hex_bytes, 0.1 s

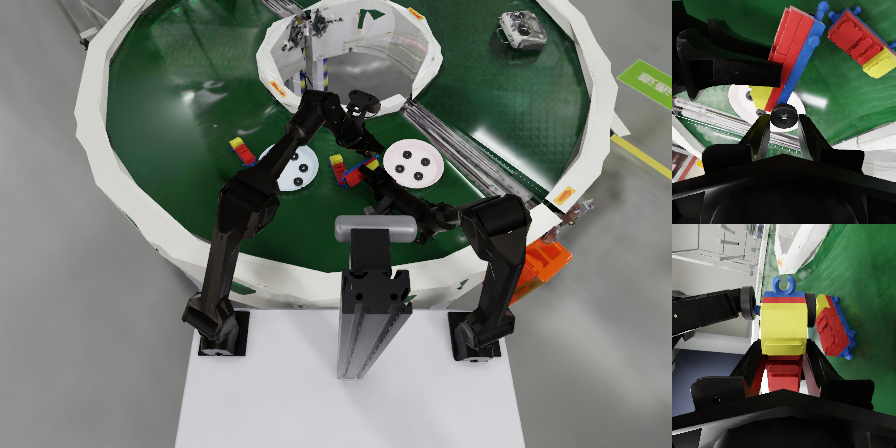R 83 831 593, -65 20 73, 30 95 0, 31. L 92 785 630, 47 86 21, -73 24 64, 27. Camera 936, 1 88 47, 100 -1 0

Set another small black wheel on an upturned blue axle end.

800800800800800800D3D800800800800800800D09
